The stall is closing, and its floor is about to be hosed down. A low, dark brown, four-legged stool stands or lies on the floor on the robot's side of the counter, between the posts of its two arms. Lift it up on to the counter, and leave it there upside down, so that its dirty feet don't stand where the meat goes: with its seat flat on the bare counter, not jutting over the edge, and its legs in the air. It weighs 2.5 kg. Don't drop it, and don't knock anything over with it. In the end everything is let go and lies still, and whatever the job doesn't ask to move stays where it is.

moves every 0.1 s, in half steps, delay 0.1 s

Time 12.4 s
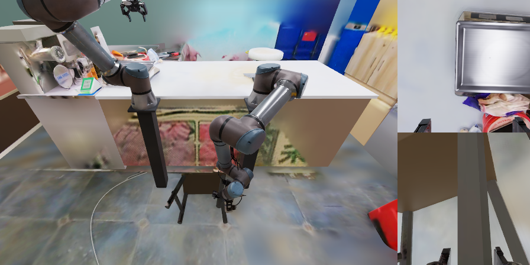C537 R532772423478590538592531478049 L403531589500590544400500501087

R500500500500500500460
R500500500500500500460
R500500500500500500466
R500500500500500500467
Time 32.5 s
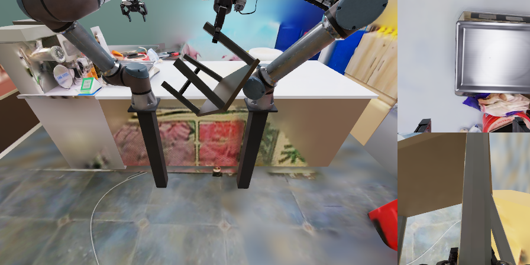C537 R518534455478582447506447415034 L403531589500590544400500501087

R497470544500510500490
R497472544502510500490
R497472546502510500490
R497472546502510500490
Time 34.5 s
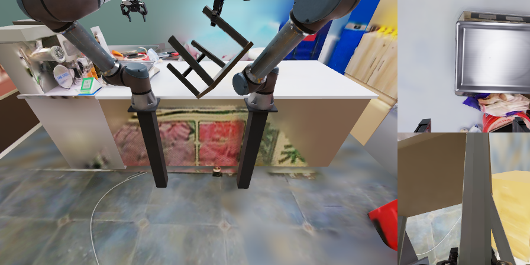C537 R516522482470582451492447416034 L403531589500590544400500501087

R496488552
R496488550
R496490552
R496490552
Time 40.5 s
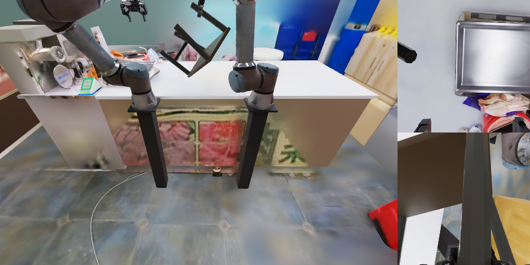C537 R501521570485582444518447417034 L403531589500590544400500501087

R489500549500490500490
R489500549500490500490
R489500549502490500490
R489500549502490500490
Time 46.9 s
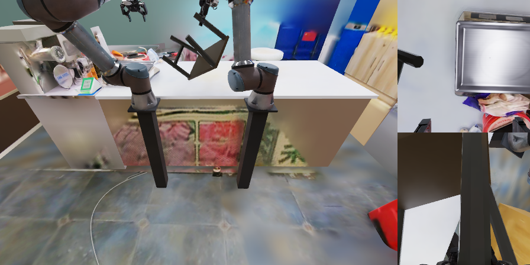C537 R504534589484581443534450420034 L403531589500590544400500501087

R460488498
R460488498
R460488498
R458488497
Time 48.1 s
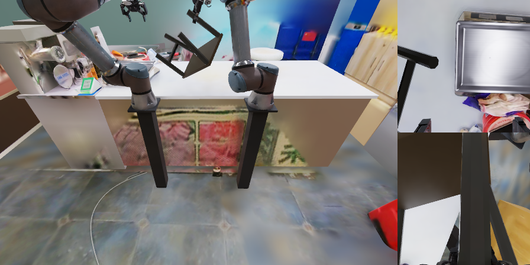C537 R494530588484580443534450420034 L403531589500590544400500501087

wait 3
R509506509498500504490
R514510516495500506490
R521516525493500507490
R525520529491500507490
R527522531491500507490
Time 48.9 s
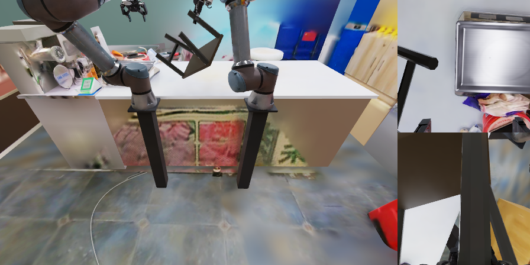C537 R495531590483579442535450421034 L403531589500590544400500501087

R527522531491500507490
R531520526493500509490
R536518520495500511490
R541518515494500513490
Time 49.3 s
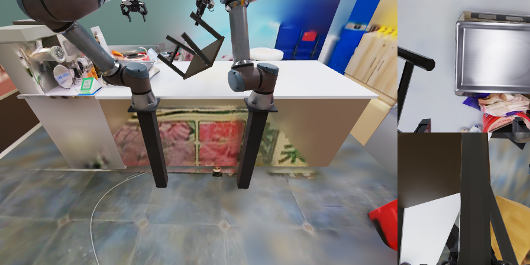C537 R499534593480577439537448423033 L403531589500590544400500501087

R543518511496500514490
R544514507496500514490
R544516507498500514490
R545516507498500514490
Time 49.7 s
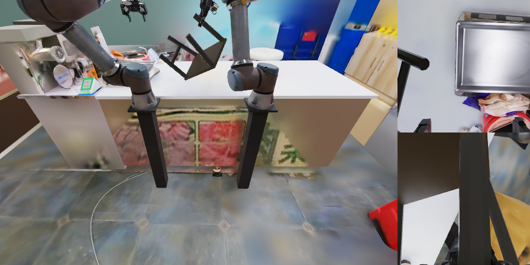C537 R504536595476574437540449424033 L403531589500590544400500501087

R542516507499500512490
R542516507499500512490
R540518506499500512490
R542520507498500514490
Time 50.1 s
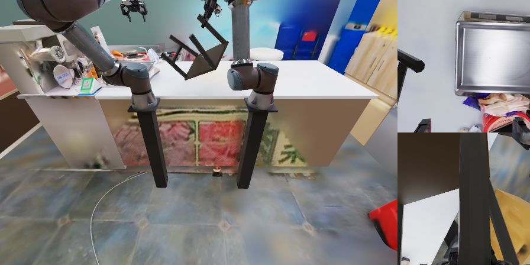C537 R510538596471572437543451424033 L403531589500590544400500501087

R542522507498500514490
R542522507496500514490
R542522507496500514490
R542524507496500514490
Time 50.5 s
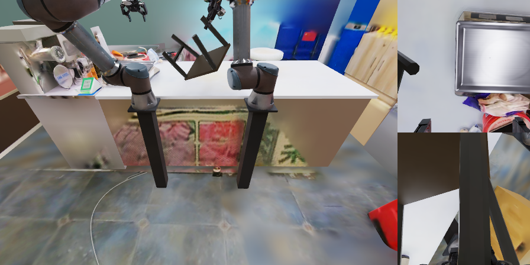C537 R514540597468570436545452425033 L403531589500590544400500501087

R538522506499500512490
R538522504499500512490
R538524504499500512490
R538526506498500514490
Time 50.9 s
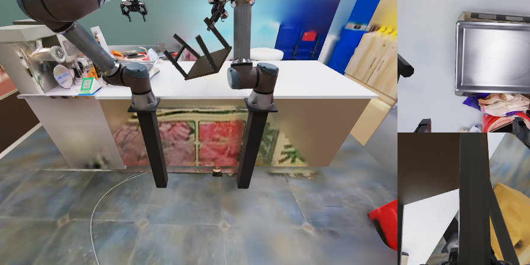C537 R519543598464567436548454425033 L403531589500590544400500501087

R538528506496500514490
R540528506496500514490
R540528506496500514490
R540528506496500514490
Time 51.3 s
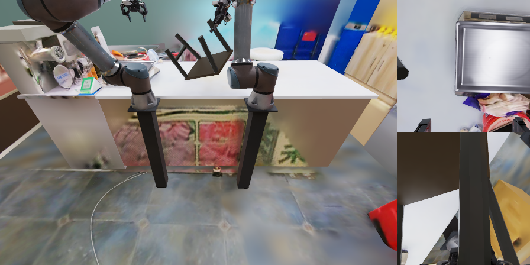C537 R524546598460565435550456426033 L403531589500590544400500501087

R536526504499500512490
R536528504499500512490
R536528504498500514490
R536530504498500514490
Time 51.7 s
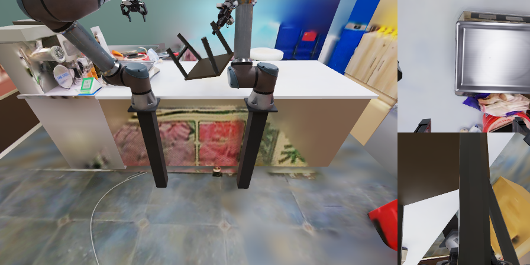C537 R528549599457562434553458426033 L403531589500590544400500501087

R536530506496500514490
R536530506496500514490
R538532506496500514490
R538532506496500514490
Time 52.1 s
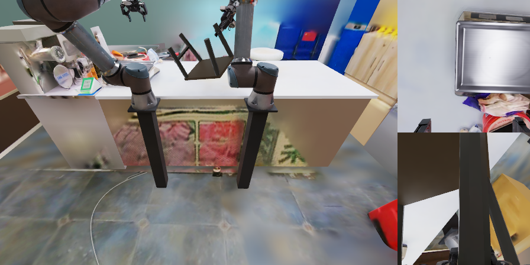C537 R533552600453559434555461426033 L403531589500590544400500501087

R534530504497500512490
R534532504497500512490
R532532504496500514490
R534534504496500514490
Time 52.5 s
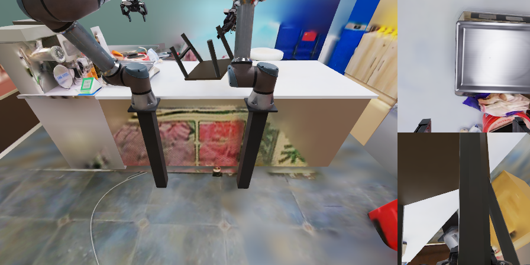C537 R537555600450556434557463426033 L403531589500590544400500501087

R534536504496500514490
R534538504496500514490
R534538506496500514490
R534538506496500514490
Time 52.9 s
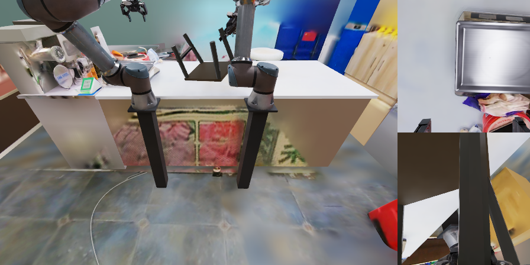C537 R542560601447552433559466427033 L403531589500590544400500501087

R530536505497498512490
R528536503496498514490
R528538503498498514490
R528538503496500514490
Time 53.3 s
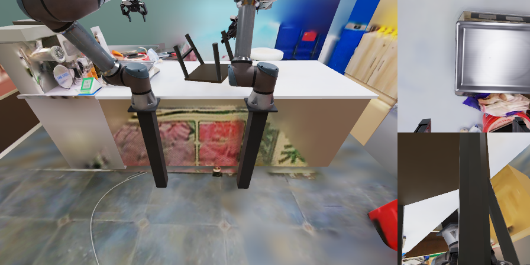C537 R545563602444548432561469427033 L403531589500590544400500501087

R530540503496500514490
R530540503496500514490
R530542503496500514490
R528542503496500514490
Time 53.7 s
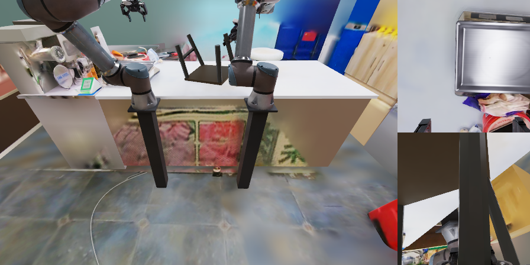C537 R548568602442545432563472428033 L403531589500590544400500501087

R526538503497500512490
R524536503497500512490
R522534502497500510490
R520534500497500510490
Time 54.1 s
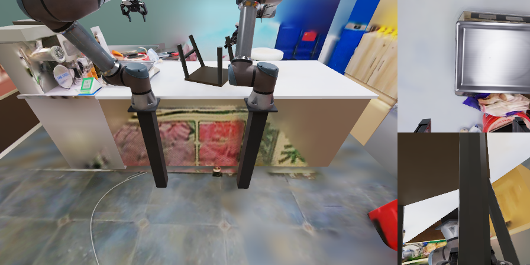C537 R552572603439541432564474428033 L403531589500590544400500501087

R518532500499500510490
R516530500499500508490
R514526500499500508490
R512524501497500508490
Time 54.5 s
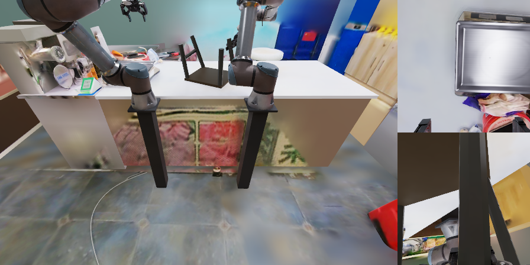C537 R554576603438538432565477428033 L403531589500590544400500501087

R510522501497498506490
R510520501497498506490
R508518499
R508516499498500504490
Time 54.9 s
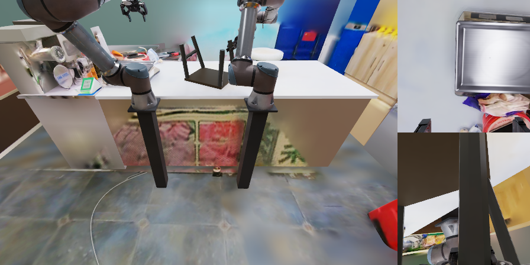C537 R555578604437536431566478428033 L403531589500590544400500501087

R508514499
R506512499498500504490
R506512499
R506512499500498504490
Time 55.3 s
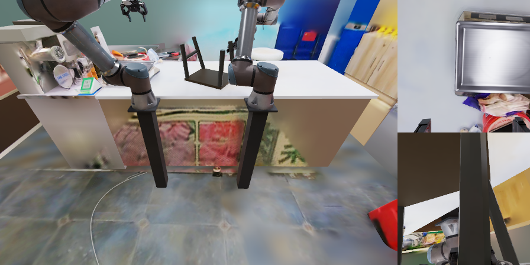C537 R556579604436535431566479428033 L403531589500590544400500501087

R506510499
R506510497500498504490
R506510497
R506510497
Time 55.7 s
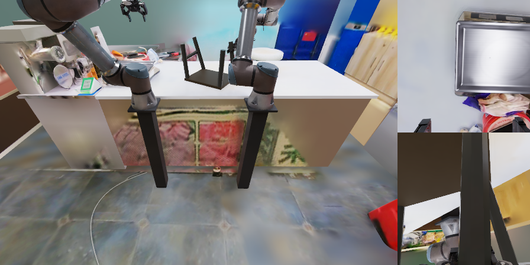C537 R557580604436534431566480428034 L403531589500590544400500501087

R506510497498500504490
R504510498
R504510498
R504510498
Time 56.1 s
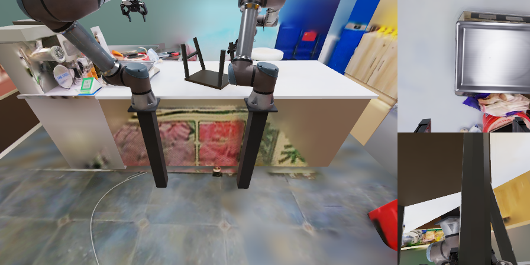C537 R557581604435533431567480428034 L403531589500590544400500501087

R504510498
R504508496
R504508496498498502540
R504508496498498502540
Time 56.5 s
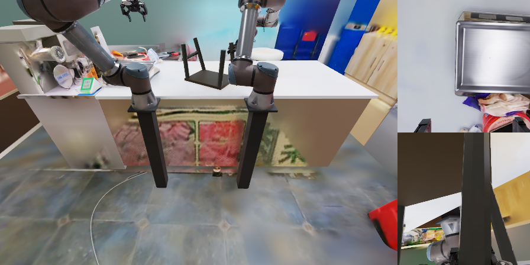C537 R557582604435533431567481428034 L403531589500590544400500501087

R504508496498498502540
R504508496498498502540
R502508498498498500540
R500504498500500500539
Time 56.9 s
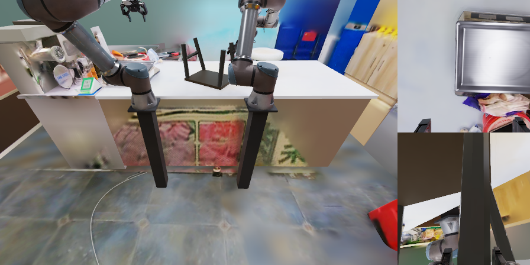C537 R558582604435532431567481428055 L403531589500590544400500501087

R500504498500500500525
R500502498500500500513
R500502500500500500513
R500502500500500500507
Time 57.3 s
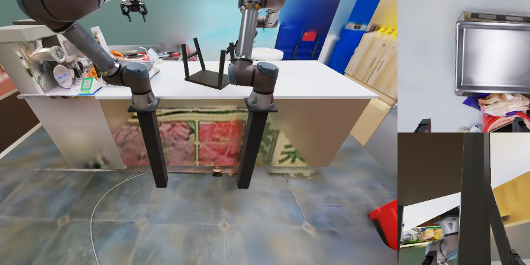C537 R558583604435532431567481428083 L403531589500590544400500501087

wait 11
R509494509
R516490518
R523488525
R529486529
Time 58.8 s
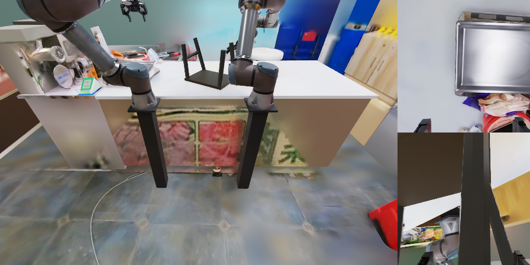C537 R558582605435532431567481428087 L403531589500590544400500501087

R531484532
R531484532
R529486529
R522488523
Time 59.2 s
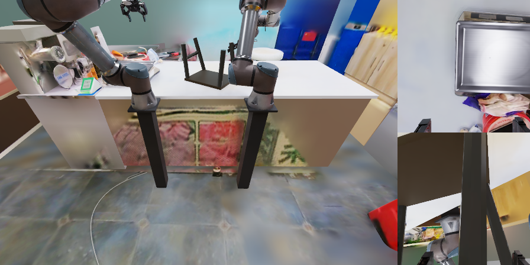C537 R562581608435532431567481428087 L403531589500590544400500501087

R520490520
R518490518
R518490518
R518492518
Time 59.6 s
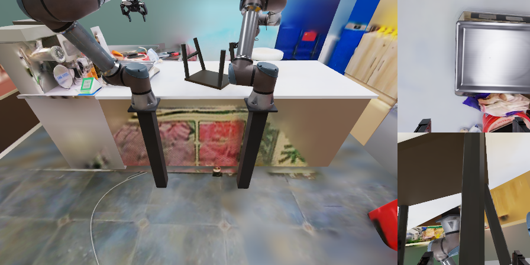C537 R564579611435532431567481428087 L403531589500590544400500501087

R516492518
R516492516
R514492516
R513494513
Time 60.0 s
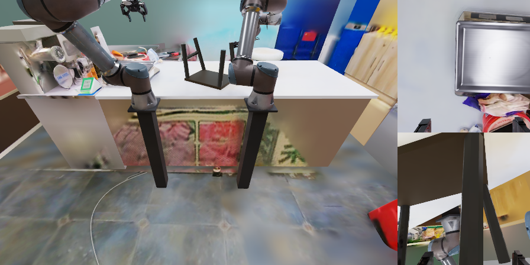C537 R566579613435532431567481428087 L403531589500590544400500501087

R513494513
R511494511
R511494509
R509496509
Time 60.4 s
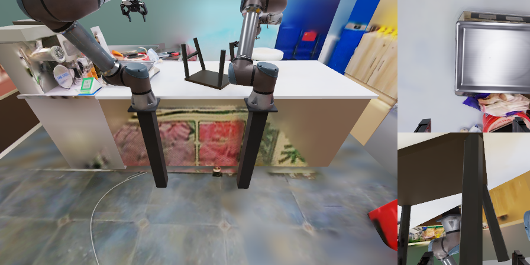C537 R568578615435532431567481428087 L403531589500590544400500501087

R507496507
R507496507
R507496507
R507496507
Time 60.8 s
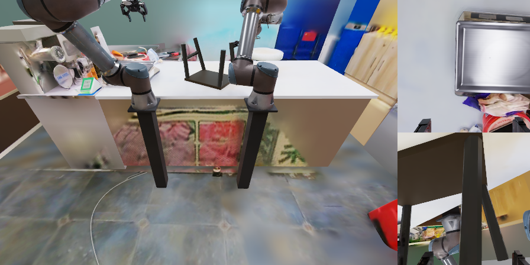C537 R569577616435532431567481428087 L403531589500590544400500501087

R505496507
R505496507
R506498505
R506498505
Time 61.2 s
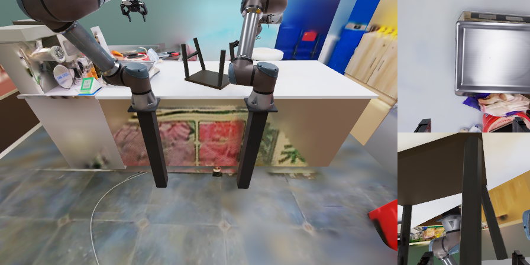C537 R569577616435532431567481428087 L403531589500590544400500501087

R508498505
R508496505
R507496507
R506496505
